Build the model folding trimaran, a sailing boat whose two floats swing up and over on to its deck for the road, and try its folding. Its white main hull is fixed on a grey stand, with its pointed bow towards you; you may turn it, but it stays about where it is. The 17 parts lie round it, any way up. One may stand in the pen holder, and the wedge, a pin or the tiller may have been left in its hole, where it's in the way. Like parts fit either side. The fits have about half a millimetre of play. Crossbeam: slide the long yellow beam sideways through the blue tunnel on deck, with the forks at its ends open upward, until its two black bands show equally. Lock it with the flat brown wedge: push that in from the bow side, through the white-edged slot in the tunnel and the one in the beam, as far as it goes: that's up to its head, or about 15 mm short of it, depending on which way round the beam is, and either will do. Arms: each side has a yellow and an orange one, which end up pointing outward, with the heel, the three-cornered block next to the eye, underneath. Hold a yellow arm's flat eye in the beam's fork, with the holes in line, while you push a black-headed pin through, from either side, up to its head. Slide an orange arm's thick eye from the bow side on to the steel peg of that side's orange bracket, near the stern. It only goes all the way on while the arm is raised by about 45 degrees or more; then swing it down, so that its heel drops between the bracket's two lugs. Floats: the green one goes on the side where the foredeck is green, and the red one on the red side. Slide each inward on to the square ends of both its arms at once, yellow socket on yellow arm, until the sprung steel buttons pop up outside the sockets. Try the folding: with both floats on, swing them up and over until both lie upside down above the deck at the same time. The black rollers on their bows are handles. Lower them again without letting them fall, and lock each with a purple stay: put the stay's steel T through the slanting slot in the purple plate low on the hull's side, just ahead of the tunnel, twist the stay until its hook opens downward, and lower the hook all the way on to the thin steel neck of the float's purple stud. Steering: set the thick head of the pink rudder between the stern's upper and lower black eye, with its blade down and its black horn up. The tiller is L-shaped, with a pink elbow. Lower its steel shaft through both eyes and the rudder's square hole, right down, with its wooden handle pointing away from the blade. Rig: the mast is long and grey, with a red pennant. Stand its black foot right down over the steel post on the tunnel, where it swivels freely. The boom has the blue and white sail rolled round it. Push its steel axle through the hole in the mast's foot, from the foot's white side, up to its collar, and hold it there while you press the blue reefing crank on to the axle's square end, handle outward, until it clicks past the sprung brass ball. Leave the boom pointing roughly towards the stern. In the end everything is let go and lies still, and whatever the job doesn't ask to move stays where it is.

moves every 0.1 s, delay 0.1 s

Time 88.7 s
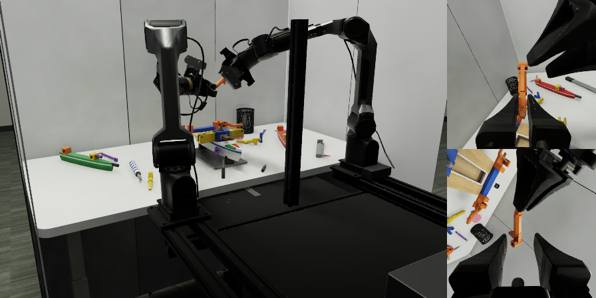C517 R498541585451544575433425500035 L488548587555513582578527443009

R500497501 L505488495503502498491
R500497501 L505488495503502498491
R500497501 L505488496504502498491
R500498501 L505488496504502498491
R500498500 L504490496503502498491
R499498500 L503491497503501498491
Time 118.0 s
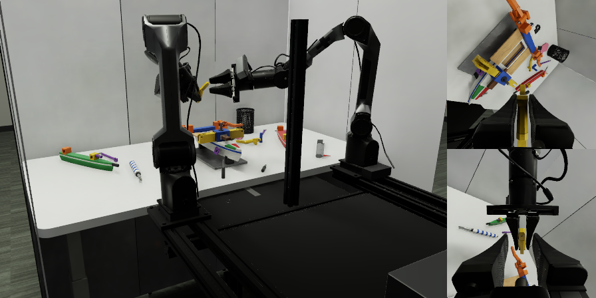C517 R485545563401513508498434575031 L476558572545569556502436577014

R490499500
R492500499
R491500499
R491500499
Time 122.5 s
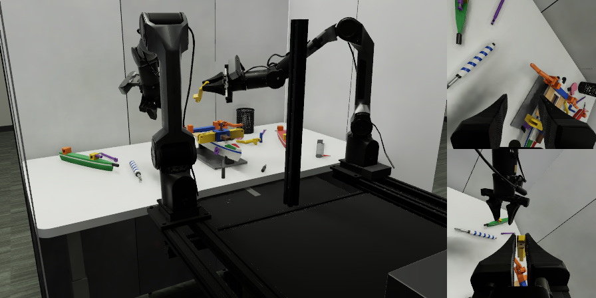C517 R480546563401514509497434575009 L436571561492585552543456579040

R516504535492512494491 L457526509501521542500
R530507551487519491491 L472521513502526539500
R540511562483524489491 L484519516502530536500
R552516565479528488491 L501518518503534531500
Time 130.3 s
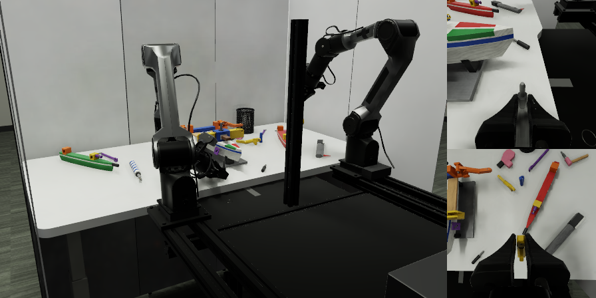C517 R562567597468586539587511547010 L499613540573555540547501412010

hold
R498501501497503502491 L500493500
R496502501494506503491 L500487499499501501491
R491505503487513506491 L494471508503501504491
R485507505481519509491 L489458515507501508491
R479509507476526511491 L482449532517500513491
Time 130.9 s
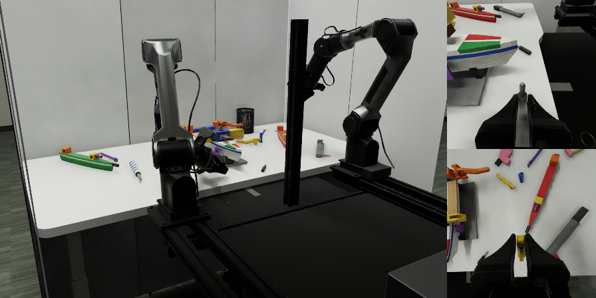C517 R560568597468589533591520536010 L498605543572556542547506412010

R477510507473529512491 L476446544524499516491
R475512506471531511491 L472442549528498518491
R474512505470531510491 L471439549529497518491
R474513505469532509491 L471437547530496520491
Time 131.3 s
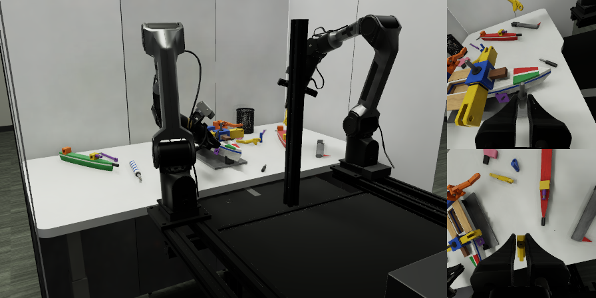C517 R551573599465593514593536490010 L489583560561551560543543420010

R474513505469532508491 L470436547530496521491
R473513505469532506491 L469436550529494524491
R473513504469532505491 L470436553529493526491
R473514504468532503491 L470438556527491529491
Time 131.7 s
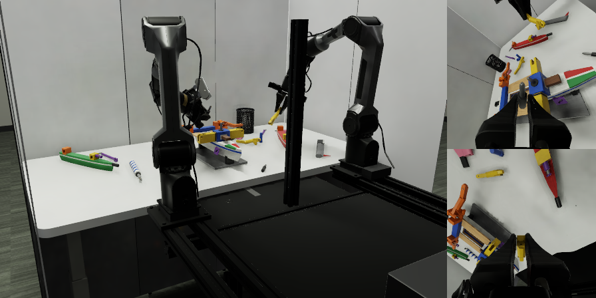C517 R543577601462593499581533452010 L482566575548544576532572438010

R473514503467532502491 L470439557526490531491
R475513502470529501491 L472442560524489534491
R477512502472526501491 L473446563521487536491
R480514499480518501491 L478458565515486539491
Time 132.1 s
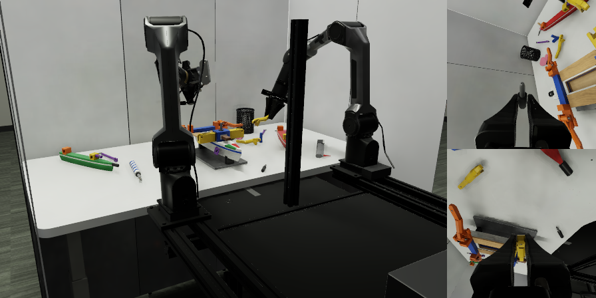C517 R535582601458589482559511420010 L475546595527532591503594465010

R481516497485513500491 L482466565510484541491
R485514496492506500491 L491479556505484541491
R489508499496503500491 L494490535499489529491
R490505500 L500496530494490530491
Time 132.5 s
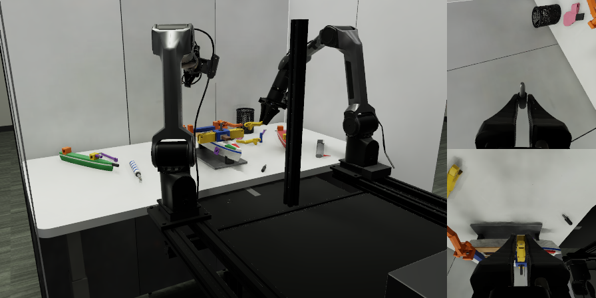C517 R532586600457587475550500414010 L474538615502530596468591473010

R493503501 L511512525485493532491
R494502501 L524528522478495536491
R495501502 L534551508471500533491
R496501501 L537564498468503530491
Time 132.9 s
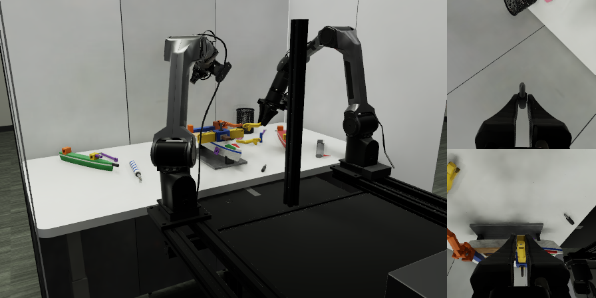C517 R531587600457587476550501413010 L481546623485544588439566456010

R496501501 L535570487467505526491
R496501501 L533571481467507523491
R496501501 L531568474468509520491
R496501501 L531565469469511518491
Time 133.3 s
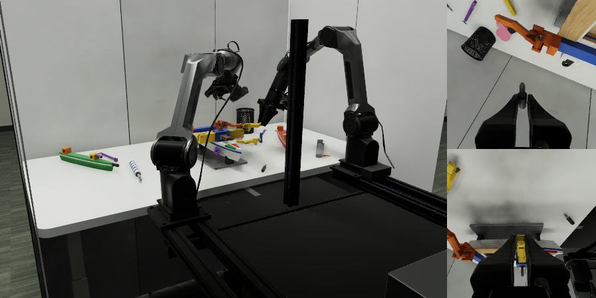C517 R531587600457587476550501413010 L495571619477568569421529446010

R496501501 L526555467473511515491
R496501501 L522545467477510513491
R497500501 L512529472485506508491
R498500502 L505516477492502505491
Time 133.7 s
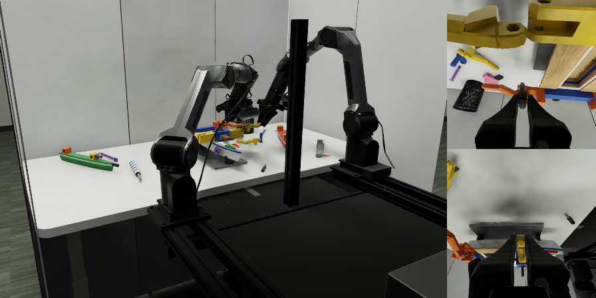C517 R530587600456586475550500413010 L505590607475582551412503452010

L499508482496500503491
L497500487
L497492495
L496489500
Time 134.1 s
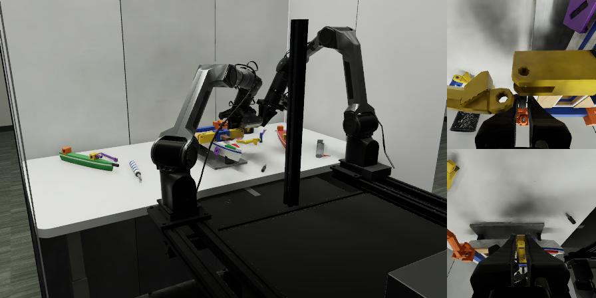C517 R530587600456586475550500413010 L505594603474584548412500452010

L496489501
L496489501
L496489501
L496489501
L496489501
L496489501
L496489501
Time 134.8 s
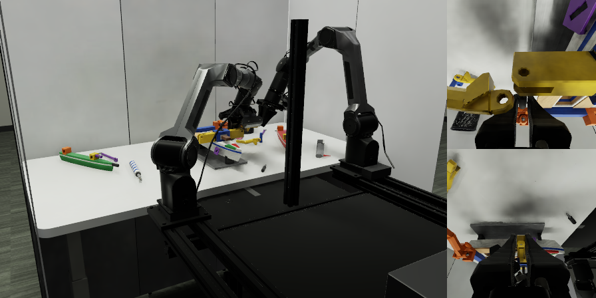C517 R530587600456586475550500413010 L505593603474584548412500452010

L496491500
L497495499
L498499499
L498501499
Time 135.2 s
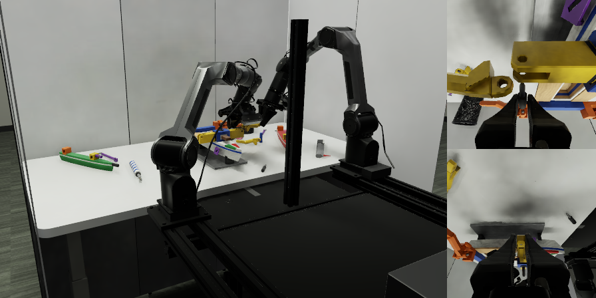C517 R530587600456586475550500413010 L504591603473583550412501452010

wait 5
R499501499
R498502498
R498503498
R497504497
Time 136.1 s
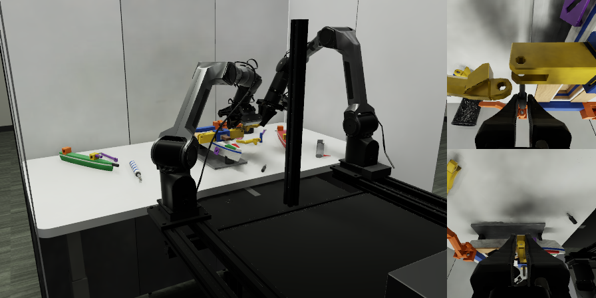C517 R529587601456586476549501413010 L504591603473583550412500452010

R497505496
R497506495
R498506495
R499506495
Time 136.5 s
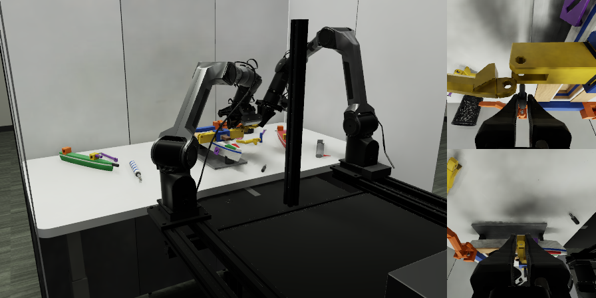C517 R529588601456586477549502413010 L504591603473583550412500452010

R499505494
R499505492
R500506491
R500506491
R501505490
R502505490
R502504490
R503504489
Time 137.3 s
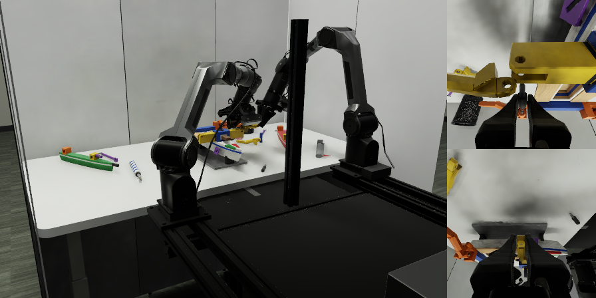C517 R529588601455586477549502413010 L504591603473583550412500452010

R503504489
R503504489
R504504489
R504504489
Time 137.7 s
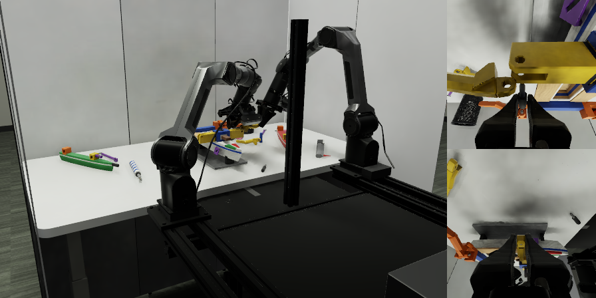C517 R529588600455586478548503412010 L504591603473583550412500452010

R504504488
R504504489
R504504489
R504504489498498499491
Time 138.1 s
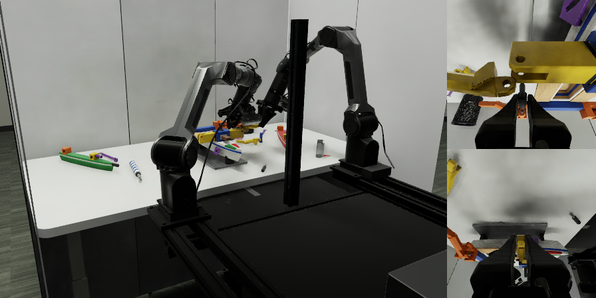C517 R529588600454586478547503412010 L504591603473583550412500452010

R504504489498498499491
R500500500500500500491
hold
hold
